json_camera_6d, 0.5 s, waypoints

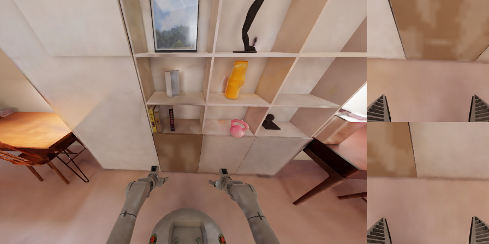R 266 467 803, 2 42 91, 100 -1 -2, 119. L -181 446 811, 4 38 92, 100 -2 -4, 119. Base. Camera 717, 0 -81 -59
{"right": {"position": [0.266, 0.467, 0.803], "rotation": [0.000, -0.910, 0.415, 1.000, -0.007, -0.016], "gripper": 0.119}, "left": {"position": [-0.181, 0.446, 0.811], "rotation": [-0.002, -0.923, 0.384, 0.999, -0.018, -0.037], "gripper": 0.119}, "base": [0.000, 0.000, 0.000]}

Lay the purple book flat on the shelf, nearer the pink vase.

{"right": {"position": [0.266, 0.467, 0.803], "rotation": [0.000, -0.910, 0.415, 1.000, -0.007, -0.016], "gripper": 0.119}, "left": {"position": [-0.178, 0.435, 0.818], "rotation": [-0.007, -0.943, 0.333, 0.998, -0.027, -0.055], "gripper": 0.119}, "base": [0.000, 0.000, 0.000]}
